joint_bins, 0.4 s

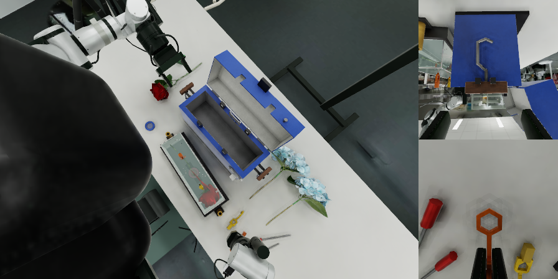R joints 1 -57 20 -102 -44 60 94, 172 -382 39, 1 0 -100, -35 94 0, 5. L joints -25 49 3 -70 105 88 8, 336 267 219, 8 -84 -53, 100 9 0, 82. Camera 202 -124 894, 12 18 -98, 82 -58 0

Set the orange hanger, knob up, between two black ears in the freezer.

132 123 124 118 126 132 132 0 128 128 128 128 128 128 128 240
